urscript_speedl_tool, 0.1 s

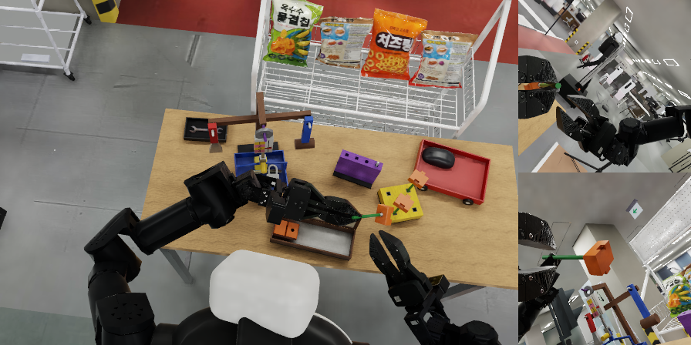R 291 1031 281, -51 -28 81, -57 82 -8, 22. L 236 999 321, 96 13 -23, -26 66 -71, 7. Camera 1328, 1 92 39, 100 -2 0

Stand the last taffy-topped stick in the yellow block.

speedl(in_tool([0.028, 0.007, 0.074, 0.05, -0.12, 0.04]), a=5) # right
rq_move(194) # right
speedl(in_tool([0.008, -0.008, -0.002, 0.00, 0.00, 0.00]), a=5) # left
rq_move(255) # left
